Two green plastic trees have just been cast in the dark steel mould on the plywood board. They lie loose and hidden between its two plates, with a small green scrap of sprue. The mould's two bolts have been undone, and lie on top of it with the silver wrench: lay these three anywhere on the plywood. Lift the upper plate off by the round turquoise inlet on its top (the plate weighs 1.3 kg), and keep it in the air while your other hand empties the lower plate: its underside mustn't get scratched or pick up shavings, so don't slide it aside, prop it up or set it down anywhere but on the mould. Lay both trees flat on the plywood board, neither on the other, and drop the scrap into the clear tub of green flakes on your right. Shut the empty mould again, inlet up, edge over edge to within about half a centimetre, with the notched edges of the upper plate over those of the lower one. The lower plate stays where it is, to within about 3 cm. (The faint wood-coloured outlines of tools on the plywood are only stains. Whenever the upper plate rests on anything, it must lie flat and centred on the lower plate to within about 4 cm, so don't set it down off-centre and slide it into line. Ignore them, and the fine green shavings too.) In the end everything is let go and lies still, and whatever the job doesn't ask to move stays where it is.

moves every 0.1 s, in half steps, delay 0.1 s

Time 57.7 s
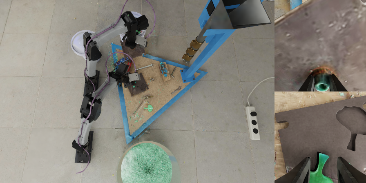C574 R492771344556582512521500402031 L490724388502600500479501402016

R504476506 L488508493498500508490
R504476504 L488508493498500508490
R504476504 L488508495498500508490
R504476504 L488508493496500508490
R502482504504500498500 L488508493496500508490
R500488504504500500500 L488508493498500508490
R500492504 L488508493498500508490
R498498502502500502500 L488508493498500508490
R496504502 L490508493496500508490
R496508500500498504500 L488508493498500508490
R496512500 L488508493498500508490
R496518500498498504500 L488508493498500508490
R496522498 L488508495496500508490
R494528498496498506500 L488508495496498508490
R494534496496498506500 L488508495498500508490
R494534496494498506500 L488508493498500508490
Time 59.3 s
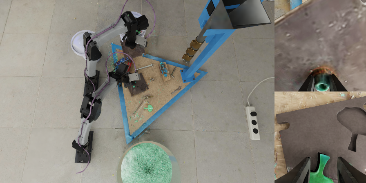C574 R493772344556582511520500402031 L490724388502600500479501402016

R494534496494498506500 L488508493496500508490
R494534496496498506500 L488508495498500508490
R494530496496498506500 L488508495498500508490
R494532496496498506500 L488508493496500508490
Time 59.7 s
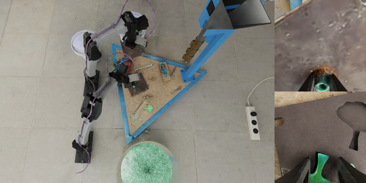C574 R492774344555583510520499402031 L490724388502600500479501402016

R492538494494498506500 L488508495496500508490
R492540494494498508500 L488508495498500508490
R500500500500500500500 L490508493498500508490
L488508493498500508490
L488508495496500508490
L488508495496498508490
R498508498 L488508495498500508490
R498514496498500502500 L488508493498500508490
R498514496498500502469 L488508493498500508490
R498514496498500502468 L488508495498498508490
R498514496498500502486 L488508495498498508490
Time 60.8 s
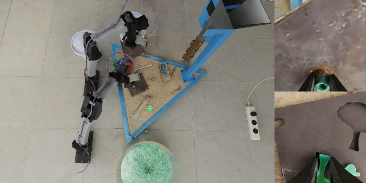C574 R492774344555583510520499402009 L490724388502600500479501402016

R498514496498500502491 L488508495496498508490
R498514496498500502491 L488508495496500508490
R498514496498500502491 L488508495498500508490
R500492500502500500491 L490508493498500508490
R502472504504500498491 L490508493496500508490
R506438504510500495491 L488508495498500506490
R510408503517500491491 L488508495498500508490
R519398481519500491491 L490508493496500508490
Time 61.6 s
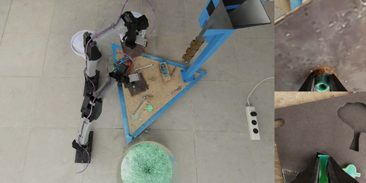C574 R492774344555583510520499402009 L490724388502600500479501402016

R528388464519500489491 L488508495498500508490
R534400430519498489491 L488508495498500508490
R542420398517498489491 L488508495496500508490
R532442372515496491491 L488508495496500506490
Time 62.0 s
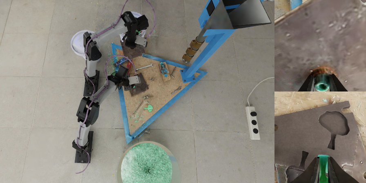C574 R495767327557581511518500402009 L490724388502600500479501402016

R526448371517494489491 L488508493498500508490
R511454384517492487491 L490508493498500508490
R504456400519490485491 L490508493498500508490
R500470432515488487491 L488508495498500506490
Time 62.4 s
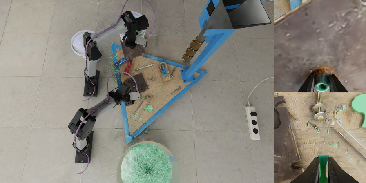C574 R495767304558581510516500401009 L490724388502600500479501402016

R499484456513488491491 L488508495496500508490
R501502486506490496491 L488508495498500508490
R500520498502490502491 L488508495498500508490
R502520506502492502491 L488508495496500508490
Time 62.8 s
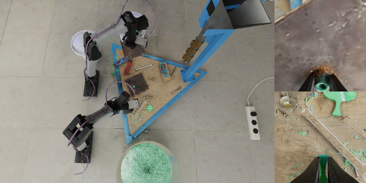C574 R493771297558581511518500402009 L490724388502600500479501402016

R500532504500494506491 L488508495498500506490
R496534498498496508491 L490508493498500506490
R496530498498496508491 L490508493498500508490
R496524500498496506491 L490508495498500506490
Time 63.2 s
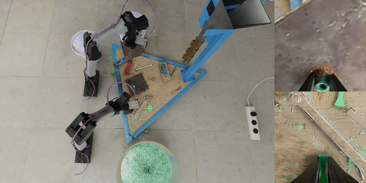C574 R492776296556583509519498402009 L490724388502600500479501402016

R494530496496496508491 L488508495498500506490
R492528496496496508519 L488508495498500506490
R490528495495496510519 L490508495498500506490
R486528493495494512516 L490508493498500506490
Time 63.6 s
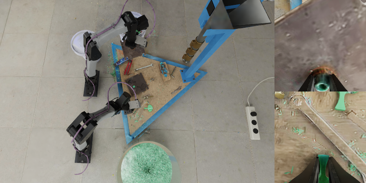C574 R494776296558581508518497402026 L490724388501600500479501402016

R482528493495494514500 L490508495498500506490
R480528493495494514500 L490508495498500506490
R480528493495494514500 L490508495498500506490
R480528493495494514500 L490508495498500506490
R481528491495494514500 L490508495498500506490
R481528491495494514500 L490506495498500506490
